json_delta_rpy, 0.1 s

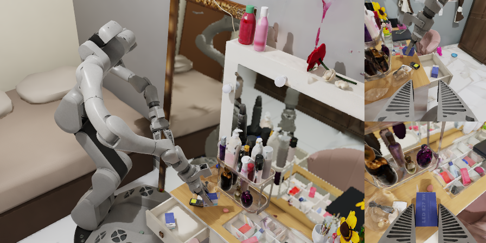R 570 -158 204, 45 23 -86, 46 -89 0, 56. L 278 15 306, 53 -63 -57, -76 -65 1, 61. Camera 904 -1463 1579, -28 78 -56, 94 34 0

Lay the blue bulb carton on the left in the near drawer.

{"right": {"position": {"x": -8.6, "y": -12.6, "z": -1.4}, "rotation": {"roll": -0.1, "pitch": 0.1, "yaw": 1.3}, "grip": 0.44}, "left": {"grip": 0.52}}
